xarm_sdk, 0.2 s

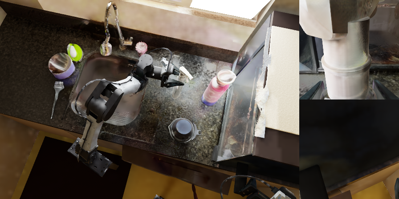R 272 -402 298, 82 0 -57, -3 -100 -4, 98. L 515 57 177, 35 -94 0, -94 -35 0, 46. Camera 79 -62 1118, 27 19 -94, 56 -83 0
right.set_servo_cartesian([271.8, -401.5, 298.1, -175.6, -55.5, -5.3])
right.set_gripper_position(850)
left.set_servo_cartesian([514.8, 57.4, 177.1, 162.7, -89.8, -52.4])
left.set_gripper_position(401)

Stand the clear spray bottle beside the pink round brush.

right.set_servo_cartesian([271.9, -401.5, 298.2, -175.5, -55.5, -5.4])
left.set_servo_cartesian([513.8, 57.3, 199.8, 238.9, -89.8, -128.7])
left.set_gripper_position(257)
